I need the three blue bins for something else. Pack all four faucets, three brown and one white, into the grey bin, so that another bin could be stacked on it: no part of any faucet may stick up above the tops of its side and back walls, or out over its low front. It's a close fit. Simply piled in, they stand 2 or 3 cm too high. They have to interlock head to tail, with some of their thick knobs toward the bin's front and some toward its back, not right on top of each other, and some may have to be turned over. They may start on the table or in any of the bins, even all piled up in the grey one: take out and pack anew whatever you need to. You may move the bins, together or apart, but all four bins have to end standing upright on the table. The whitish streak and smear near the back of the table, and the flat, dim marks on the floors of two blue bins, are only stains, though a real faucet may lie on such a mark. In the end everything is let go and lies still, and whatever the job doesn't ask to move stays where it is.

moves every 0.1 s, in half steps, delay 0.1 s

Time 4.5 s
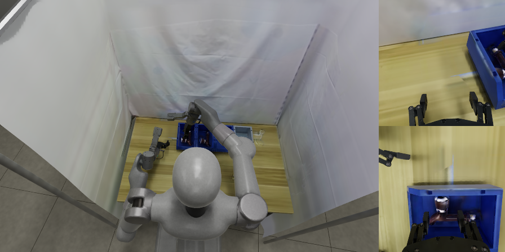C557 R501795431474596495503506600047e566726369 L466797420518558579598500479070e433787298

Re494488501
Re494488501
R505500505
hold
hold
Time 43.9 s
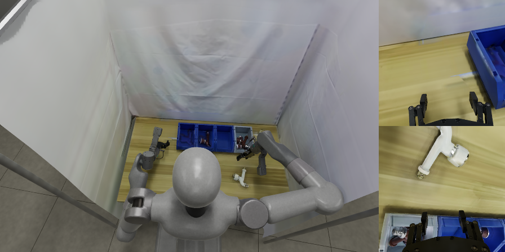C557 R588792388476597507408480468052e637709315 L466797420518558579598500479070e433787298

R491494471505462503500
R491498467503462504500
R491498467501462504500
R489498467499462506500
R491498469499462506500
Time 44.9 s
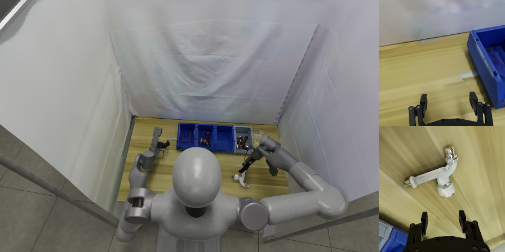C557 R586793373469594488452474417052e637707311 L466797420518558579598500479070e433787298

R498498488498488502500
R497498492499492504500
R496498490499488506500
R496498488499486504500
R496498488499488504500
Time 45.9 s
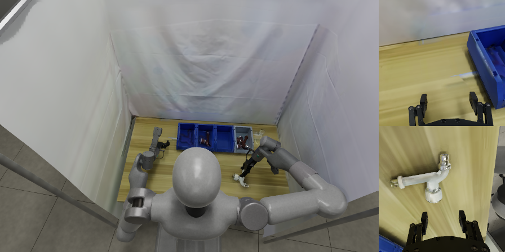C557 R585793368466592479471469409052e637707312 L466797420518558579598500479070e433787298

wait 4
R498520500501500504494
R498544500501502508494
R504560497501504508500
R503560495499502506500
R503544493
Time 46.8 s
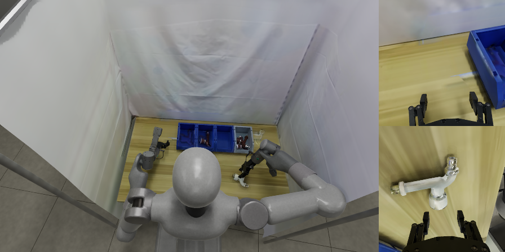C557 R585801368461590481473469409047e637709313 L466797420518558579598500479070e433787298

R499536494498502502500e502520502
R497532496e502522500
R499524496
R497518496
R494516499
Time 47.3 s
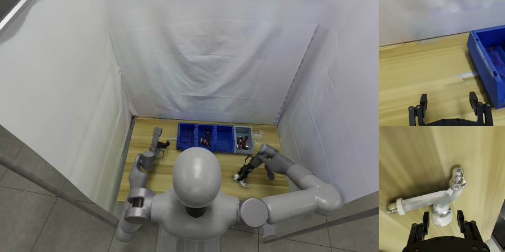C557 R585809367460589480472468410047e637712315 L466797420518558579598500479070e433787298

R493516497
R496512499
R496510499
R496510499
R495512497e502510498
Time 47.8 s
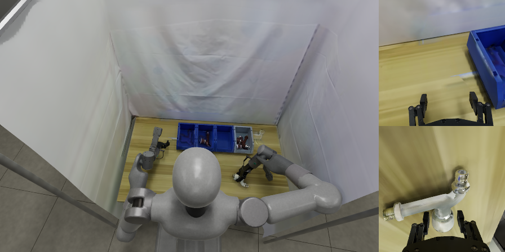C557 R583812367460589481472468409047e637713316 L466797420518558579598500479070e433787298

R495512497e502510498
R497508496
R500504498500500500478
R500502500502500500478
R500500502502500500486
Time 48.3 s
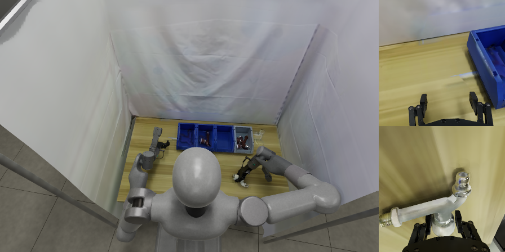C557 R582814366460589480473468409038e637714316 L466797420518558579598500479070e433787298

R500500502500500500488
R500500502500500500488
R500500502500500500488
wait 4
R500478500
R500456500
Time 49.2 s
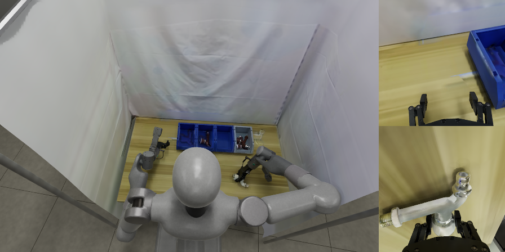C557 R582814366460589480473468409037e637714316 L466797420518558579598500479070e433787298

R500438502
R500430502
R501428506
R499428506502502500490
R503432516501510494490
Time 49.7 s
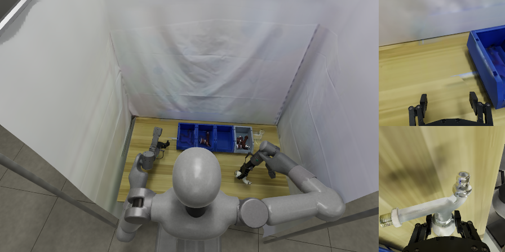C557 R583798366460589480472467410037e638712311 L466797420518558579598500479070e433787298

R506434525502516489490
R510448535501522484490
R509460541499528480490
R509474543501530480490e488462528
R511482545501532482490e488460528
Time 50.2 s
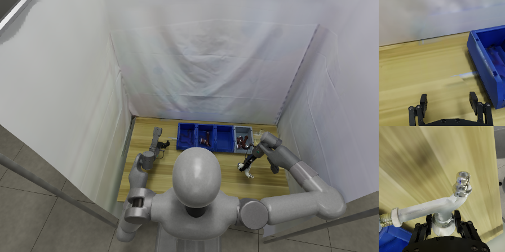C557 R585785373468594486451471418037e637708312 L466797420518558579598500479070e433787298

R517488542501532480490
R515492542503532479490
R511494541503530481490
R519494542503530479490
R523492543505532479490
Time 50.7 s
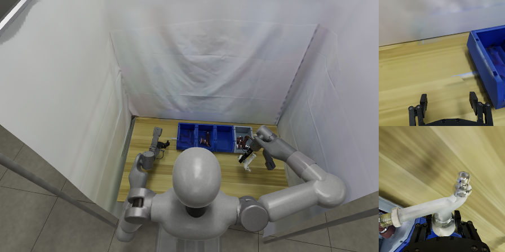C557 R587783384481598495425482436037e633697320 L466797420518558579598500479070e433787298

R521494541505534479490
R519494540505534481490
R519494540507532483490
R517494542510532484490e481486521
R517494540510532484490
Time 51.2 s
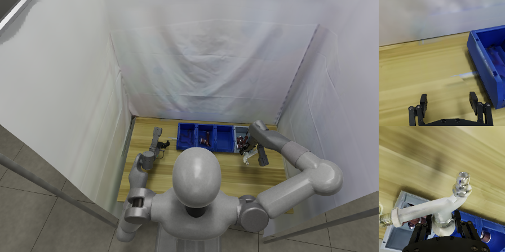C557 R591782395497600504407498463037e625685327 L466797420518558579598500479070e433787298

R513496540510532486490
R515496540510532486490
R515498540510532486490
R514498538512532486490
R514496538514532488490e491510522
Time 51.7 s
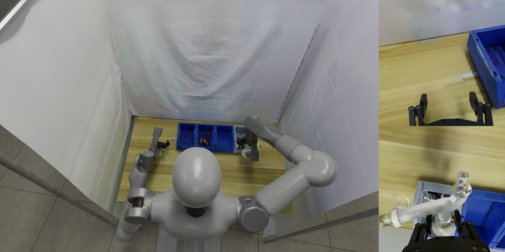C557 R594780406512598513401512493037e619682333 L466797420518558579598500479070e433787298

R512496539515532490490e497518521
R508498539515532492490
R508498539515530492490
R511496541517530491490e500526522
R513496540519530491490e505538521
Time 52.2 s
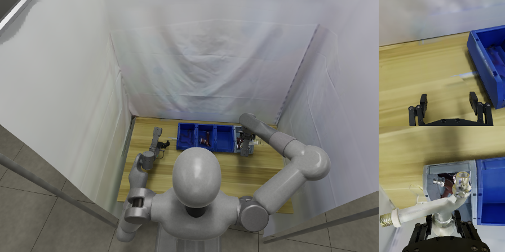C557 R598779417527594521406521525037e615684339 L466797420518558579598500479070e433787298

R508500539519530495490
R508498539519530495490
R508496539519528495490
R510496539521528493490e488520524
R511496541523528494490e488524524
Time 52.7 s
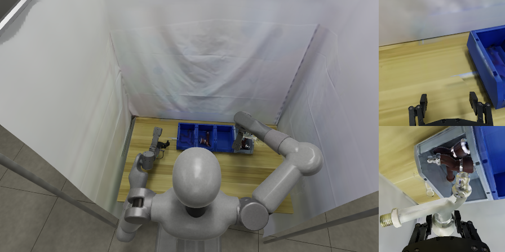C557 R601778427540587529418519554037e613688345 L466797420518558579598500479070e433787298

R506502539524528496490
R508504539523526494490
R508506537521524495490
R506504523514514498490
R505508517510510498490
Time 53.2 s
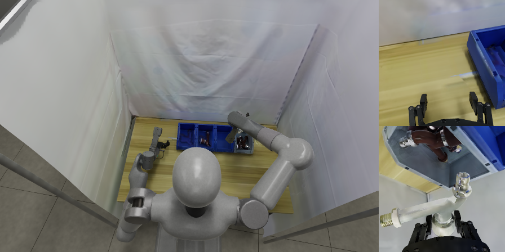C557 R603778437551578536434509575037e609693351 L466797420518558579598500479070e433787298

R505512519512510498490
R503514518510508498490
R502510510506506499490
R501508506
R501510504502502500490
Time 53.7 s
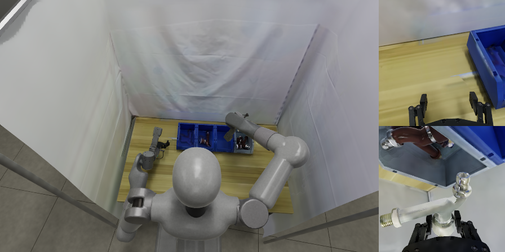C557 R605780440554575537440503580037e606695354 L466797420518558579598500479070e433787298

R501512504
R501512504502500500490
R501512504
R500508502
hold
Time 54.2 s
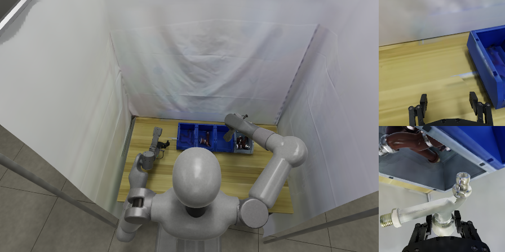C557 R604783441555575538441502581037e606697355 L466797420518558579598500479070e433787298

hold
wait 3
R502504502504502499490
R502508502506502499490
R500514500504502499490
R500514498
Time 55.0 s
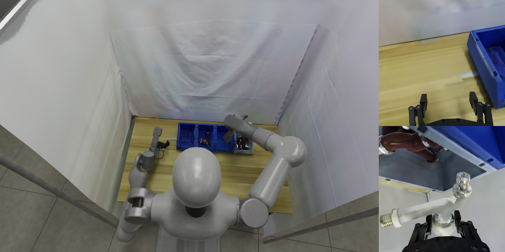C557 R605784442556573539442500582037e606698355 L466797420518558579598500479070e433787298

R500514498
R500514500
R500514500
R500514500
R500512500
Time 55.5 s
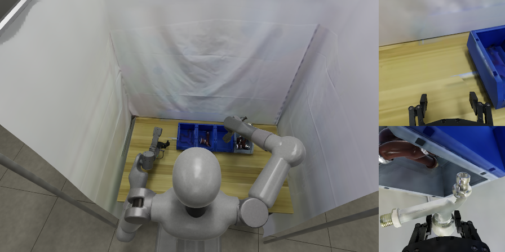C557 R605788442556573540442500582037e605700356 L466797420518558579598500479070e433787298

R500512500
R500514500
R500514498
R500514498
R500512500e504516501
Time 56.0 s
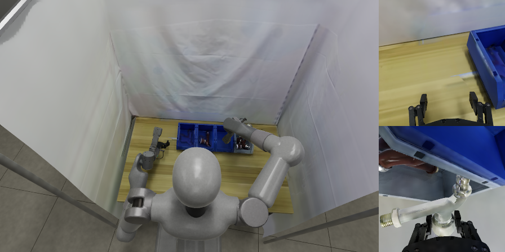C557 R605791442556573540442500582037e605701357 L466797420518558579598500479070e433787298

R500512500e506518501
R499514496
R500514498
R502512500
R500512500
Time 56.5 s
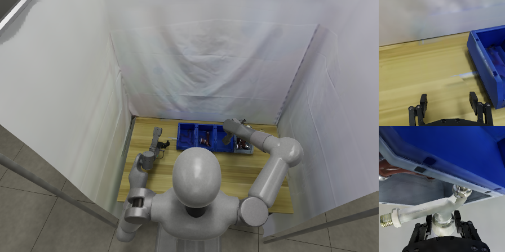C557 R605794442556573539442500582037e605704357 L466797420518558579598500479070e433787298

R498512500
R498514500
R500514500
R500514498
R500512500
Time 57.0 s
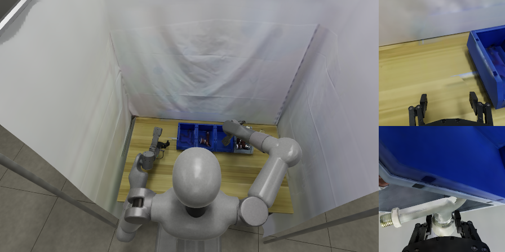C557 R605797442556573540442500582037e605706358 L466797420518558579598500479070e433787298

R500512500
R500512500
R500514498
R500514498
R500514498
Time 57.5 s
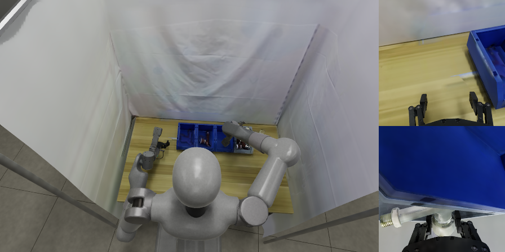C557 R605800442556573540442500582037e604708359 L466797420518558579598500479070e433787298

R500512500498498500490
R500512500
R500514500
R500514498
R500514498494498501490
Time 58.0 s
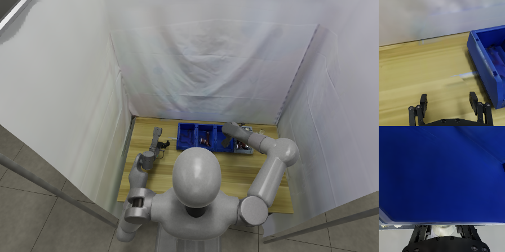C557 R605803442555573539442500581037e604709359 L466797420518558579598500479070e433787298

R502514500493498505490e508514497
R500510500495498505490e510514496
R502510500491496509490
R502512500486494514490
R504508501490496514490
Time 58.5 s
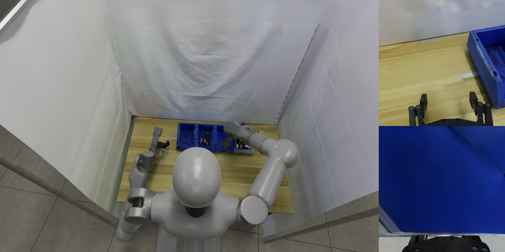C557 R605806442550579536438503579037e605711359 L466797420518558579598500479070e433787298

R502506502494496511490
R502508500495496507490
R502510498
R501508496
R499508496
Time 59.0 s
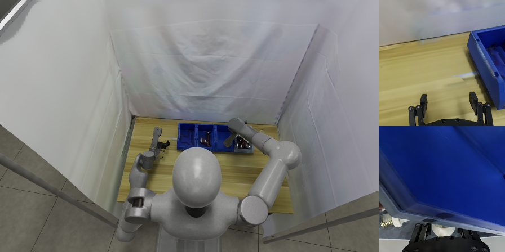C557 R605807443544583534436502577037e607712357 L466797420518558579598500479070e433787298

R499508496
R499508494
R499508494
R499508494
R499508494
R499508494
R500504498500500500490
R502498502502500500490
R502500502502500500514
R502500500500500500507
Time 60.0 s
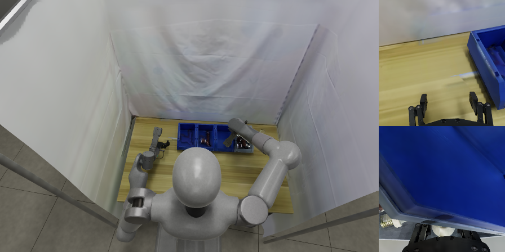C557 R605807443544583535436502577038e607712357 L466797420518558579598500479070e433787298

hold
hold
hold
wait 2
R495488495
R488478490
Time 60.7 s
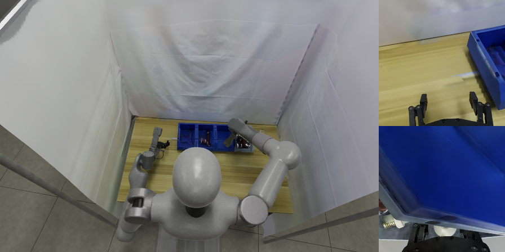C557 R605807443544583535436502577044e607711357 L466797420518558579598500479070e433787298

R482456489
R480442489
R466430493500506510508
R455430495499512518508
R439452498498514525505
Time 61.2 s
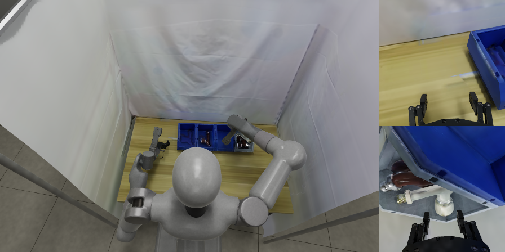C557 R600795439542585532439501579048e609705355 L466797420518558579598500479070e433787298

R428478493495518529500
R455492497495512517500e479484509
R453498497495512517500e476484512
R441496495491518522500
R457496499494510515500
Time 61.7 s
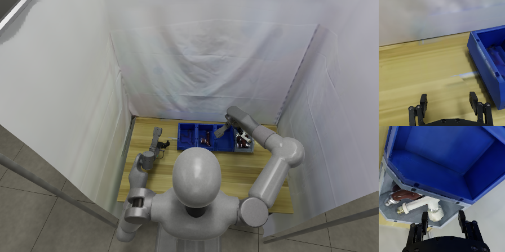C557 R585790437527594522451494587051e606702357 L466797420518558579598500479070e433787298

R455500497495512517500
R438502490490520524500
R453500496494512515500e476488512
R453500496492512515500e472486513
R444496493487518520500
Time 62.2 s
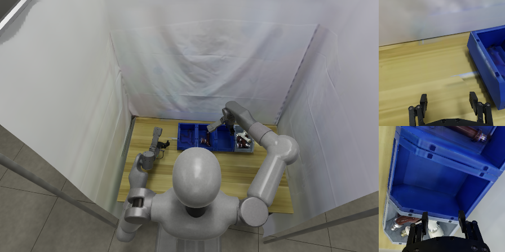C557 R573790435513598512464493593051e601703360 L466797420518558579598500479070e433787298

R457498499492512513500
R455502495492514513500
R436500490485520521500
R453500496490512514500e471496511
R453502496490512514500e469496511
